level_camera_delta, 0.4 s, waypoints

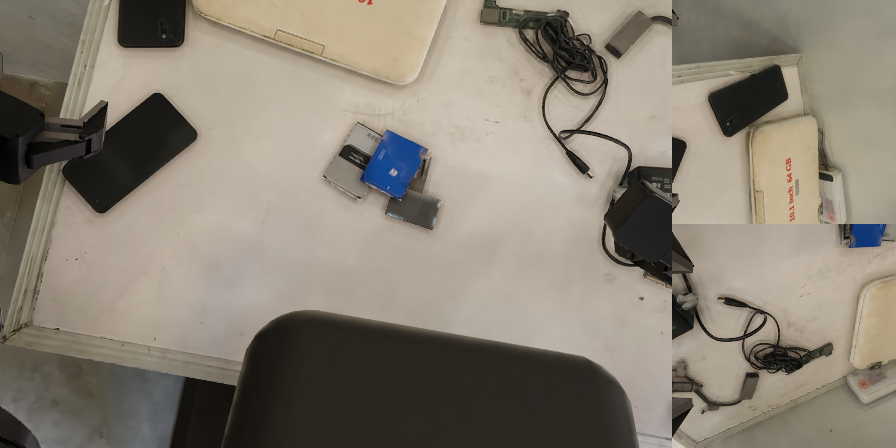R 332 722 181, -7 73 68, 51 -56 66, 88. L -241 723 281, 36 58 73, 90 -2 -43, 107. Camera 853, 3 98 19, 100 -3 0

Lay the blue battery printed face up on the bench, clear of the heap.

R447510514484461467501
